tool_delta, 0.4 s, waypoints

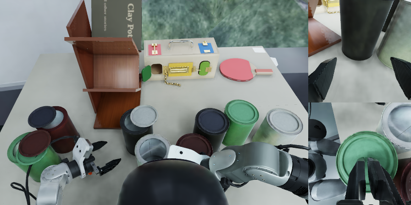R 36 517 193, -62 77 12, 22 2 97, 6. L -153 600 318, 77 26 59, 63 -11 -77, 81. Camera 674, -2 76 65, 100 3 0

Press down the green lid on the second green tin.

R495502506499501500499 L500500500
